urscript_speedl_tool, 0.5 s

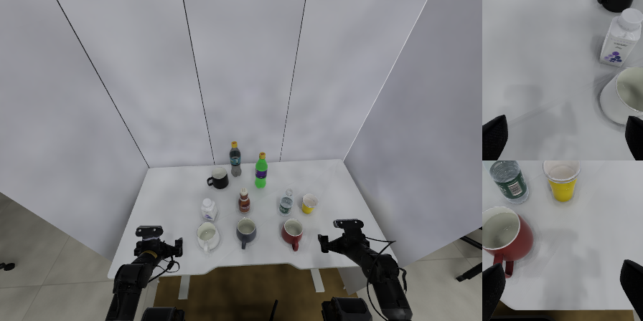R 316 705 286, -6 76 65, 100 3 6, 99. L -289 701 275, -2 73 68, 100 1 3, 99. Camera 891, -2 72 69, 100 3 0

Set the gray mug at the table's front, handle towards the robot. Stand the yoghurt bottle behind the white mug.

speedl(in_tool([-0.006, 0.011, 0.001, -0.05, 0.02, 0.08]), a=5) # right
rq_move(0) # right
speedl(in_tool([-0.012, -0.005, -0.004, 0.02, 0.02, -0.02]), a=5) # left
rq_move(1) # left
